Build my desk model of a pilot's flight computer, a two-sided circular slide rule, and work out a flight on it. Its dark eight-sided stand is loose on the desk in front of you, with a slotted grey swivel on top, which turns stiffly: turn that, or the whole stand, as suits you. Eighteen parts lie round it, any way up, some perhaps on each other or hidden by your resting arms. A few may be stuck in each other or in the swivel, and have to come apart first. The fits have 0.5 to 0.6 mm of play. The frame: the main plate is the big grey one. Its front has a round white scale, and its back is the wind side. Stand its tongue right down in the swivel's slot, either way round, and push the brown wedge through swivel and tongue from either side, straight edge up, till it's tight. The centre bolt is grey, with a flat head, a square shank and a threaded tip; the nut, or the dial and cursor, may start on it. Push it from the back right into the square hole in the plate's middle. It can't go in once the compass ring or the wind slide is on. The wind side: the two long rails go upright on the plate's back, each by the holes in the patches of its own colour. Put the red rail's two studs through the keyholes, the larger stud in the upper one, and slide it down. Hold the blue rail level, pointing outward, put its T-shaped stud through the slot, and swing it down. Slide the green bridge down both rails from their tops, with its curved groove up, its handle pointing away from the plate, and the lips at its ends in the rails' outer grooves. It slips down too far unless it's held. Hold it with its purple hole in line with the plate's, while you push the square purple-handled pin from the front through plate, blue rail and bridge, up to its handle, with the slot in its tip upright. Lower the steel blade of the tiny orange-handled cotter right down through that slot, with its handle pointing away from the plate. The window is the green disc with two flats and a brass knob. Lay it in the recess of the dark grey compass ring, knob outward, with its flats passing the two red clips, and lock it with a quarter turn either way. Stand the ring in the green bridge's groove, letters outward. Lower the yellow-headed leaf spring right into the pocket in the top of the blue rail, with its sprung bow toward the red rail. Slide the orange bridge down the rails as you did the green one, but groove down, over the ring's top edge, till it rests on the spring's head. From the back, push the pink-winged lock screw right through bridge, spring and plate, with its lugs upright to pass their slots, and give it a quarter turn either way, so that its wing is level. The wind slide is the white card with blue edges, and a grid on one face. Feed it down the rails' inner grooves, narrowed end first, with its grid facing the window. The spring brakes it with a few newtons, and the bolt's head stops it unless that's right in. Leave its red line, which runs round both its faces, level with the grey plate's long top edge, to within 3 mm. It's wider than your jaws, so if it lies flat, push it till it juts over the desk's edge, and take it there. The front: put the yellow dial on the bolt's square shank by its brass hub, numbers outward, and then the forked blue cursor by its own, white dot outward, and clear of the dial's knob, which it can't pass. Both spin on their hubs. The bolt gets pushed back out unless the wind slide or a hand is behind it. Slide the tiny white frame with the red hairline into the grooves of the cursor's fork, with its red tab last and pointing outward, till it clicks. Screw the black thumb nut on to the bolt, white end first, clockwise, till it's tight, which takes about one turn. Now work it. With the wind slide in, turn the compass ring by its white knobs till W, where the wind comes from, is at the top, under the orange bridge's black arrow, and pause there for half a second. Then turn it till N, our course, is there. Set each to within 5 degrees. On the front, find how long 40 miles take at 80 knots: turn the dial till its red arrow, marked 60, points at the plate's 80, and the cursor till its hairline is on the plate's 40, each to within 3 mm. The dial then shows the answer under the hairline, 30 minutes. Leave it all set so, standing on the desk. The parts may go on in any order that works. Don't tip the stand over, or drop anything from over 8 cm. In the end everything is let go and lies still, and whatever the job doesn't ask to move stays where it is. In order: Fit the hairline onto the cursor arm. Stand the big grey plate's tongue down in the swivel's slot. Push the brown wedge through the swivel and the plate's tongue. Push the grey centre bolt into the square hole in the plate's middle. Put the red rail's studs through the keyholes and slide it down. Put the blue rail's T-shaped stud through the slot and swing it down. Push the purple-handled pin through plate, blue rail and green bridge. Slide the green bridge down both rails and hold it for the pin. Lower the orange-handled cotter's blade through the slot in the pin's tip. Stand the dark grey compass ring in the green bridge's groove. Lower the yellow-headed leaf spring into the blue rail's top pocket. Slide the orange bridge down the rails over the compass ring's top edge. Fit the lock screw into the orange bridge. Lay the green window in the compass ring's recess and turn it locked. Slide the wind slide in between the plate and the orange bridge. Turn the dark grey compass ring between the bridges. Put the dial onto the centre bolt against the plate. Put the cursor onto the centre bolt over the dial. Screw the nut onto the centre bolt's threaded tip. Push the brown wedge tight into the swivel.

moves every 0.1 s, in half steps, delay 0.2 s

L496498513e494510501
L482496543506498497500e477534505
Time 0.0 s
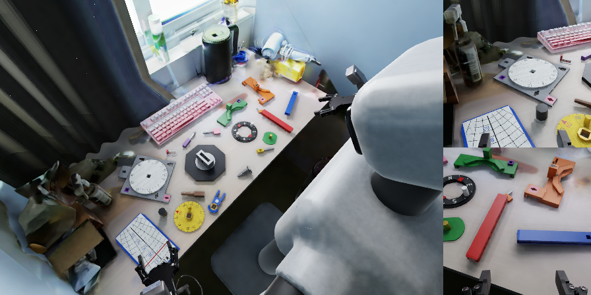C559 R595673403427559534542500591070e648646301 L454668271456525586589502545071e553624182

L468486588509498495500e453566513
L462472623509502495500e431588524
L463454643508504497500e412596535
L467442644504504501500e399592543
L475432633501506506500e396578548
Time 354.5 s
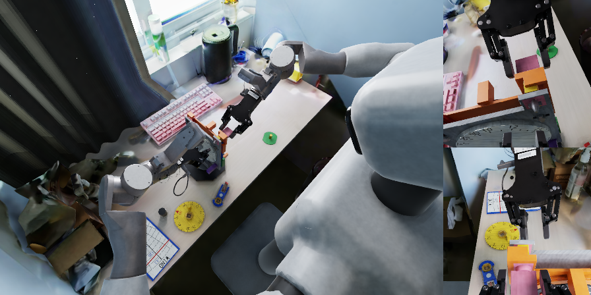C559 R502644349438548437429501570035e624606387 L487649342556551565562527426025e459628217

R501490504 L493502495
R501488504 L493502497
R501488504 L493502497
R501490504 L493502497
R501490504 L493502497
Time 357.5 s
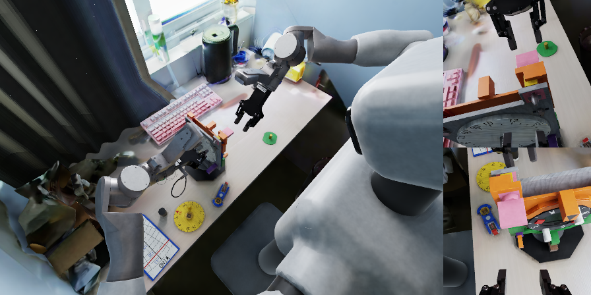C559 R516656363454577456442512581035e627597387 L486649341555552565562526426025e459627216

R608620559537512450500e487482506
R610596561538510454500e486482504
R602568558535508462500e490482503
R581542545526504472500e494486503
R549522529516502484500e496492501
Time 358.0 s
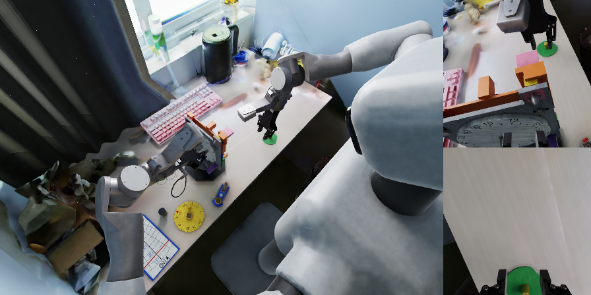C559 R542687378490599490458505591035e624593388 L486649341555552565562526426025e459627216

R516508512507500493500e496496501
hold
hold
hold
hold
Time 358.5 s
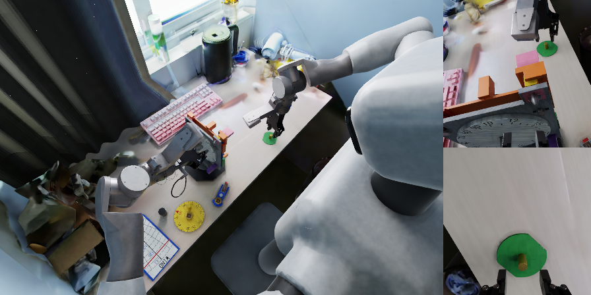C559 R551691383501600500460500592035e623591388 L486649341555552565562526426025e459627216

R500508500500500500487
R500514500500500500487
R502512498498500500492
R500510498
R500512500
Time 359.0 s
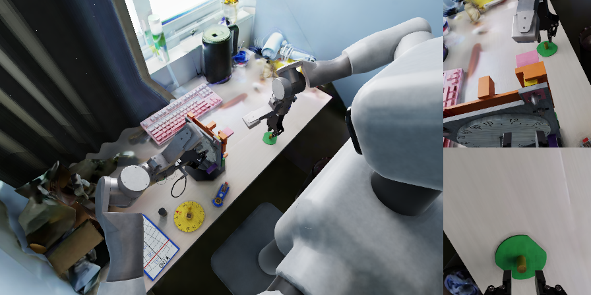C559 R551693384501600501460500592024e623592389 L486649341555552565562526426025e459627216

R500514500
R500512498e490490503
R500512498e490486503
R501508504500498502500
R500508502
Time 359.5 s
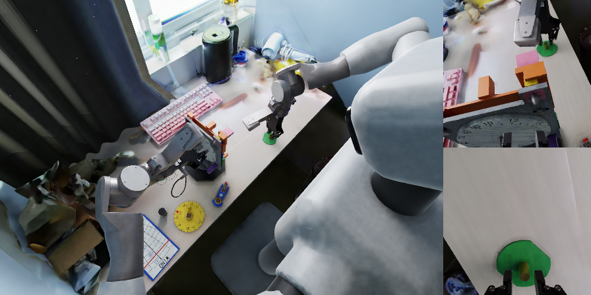C559 R551696383500600500460500592023e621592389 L486649341555552565562526426025e459627216

R500506502
R500506500
R500508498
R500510498
R500510500e490494501
